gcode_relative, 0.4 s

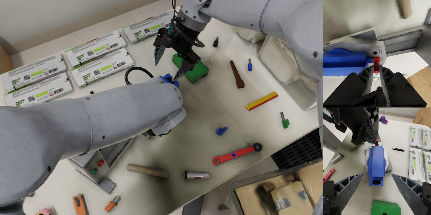R 509 -197 165, -11 51 -85, 97 23 2, 72. L 467 -51 113, 49 13 -86, -24 97 1, 12. Camera 117 23 809, 41 -21 -89, -47 -89 0

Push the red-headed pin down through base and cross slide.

T1 G91 G1 X0.0 Y0.0 Z0.0 A0.0 B0.0 C0.0 S71.8
T2 G91 G1 X0.0 Y0.1 Z-6.0 A0.0 B0.0 C0.0 S0.0
